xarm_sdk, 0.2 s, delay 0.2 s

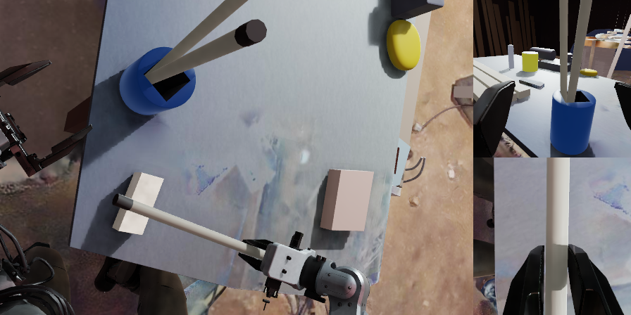R 186 -115 81, 2 59 -80, 100 -2 1, 16. L 277 242 193, 78 -58 21, -60 -80 4, 81. Camera 182 279 789, 17 -41 -90, 33 -84 44
right.set_servo_cartesian([186.2, -114.9, 81.3, 179.5, -36.5, 89.2])
right.set_gripper_position(163)
left.set_servo_cartesian([277.3, 242.2, 192.6, 9.7, -77.6, 133.4])
left.set_gripper_position(840)

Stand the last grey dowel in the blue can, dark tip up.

right.set_servo_cartesian([218.9, -75.8, 188.9, 170.3, -60.0, 89.0])
right.set_gripper_position(0)
left.set_servo_cartesian([277.2, 242.1, 192.6, 9.6, -77.7, 133.5])
left.set_gripper_position(850)
